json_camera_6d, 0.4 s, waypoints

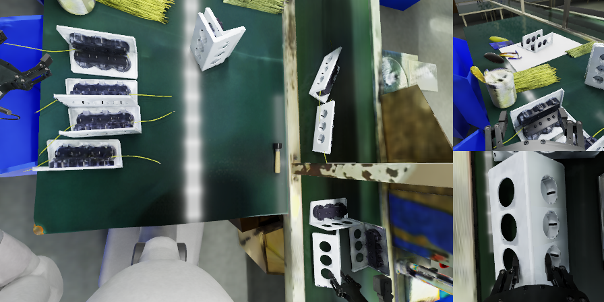R 392 443 754, -25 -34 90, 97 -2 26, 33. L -375 -184 390, 30 -86 40, 86 43 27, 70. Camera 701, 29 -5 -96
{"right": {"position": [0.392, 0.443, 0.754], "rotation": [0.069, -0.939, -0.338, 0.965, -0.023, 0.260], "gripper": 0.033}, "left": {"position": [-0.375, -0.184, 0.390], "rotation": [0.409, -0.267, -0.872, 0.862, 0.426, 0.274], "gripper": 0.070}}

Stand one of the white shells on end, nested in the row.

{"right": {"position": [0.402, 0.444, 0.698], "rotation": [0.037, -0.928, -0.370, 0.984, -0.031, 0.175], "gripper": 0.000}, "left": {"position": [-0.375, -0.184, 0.390], "rotation": [0.409, -0.267, -0.872, 0.862, 0.426, 0.274], "gripper": 0.070}}
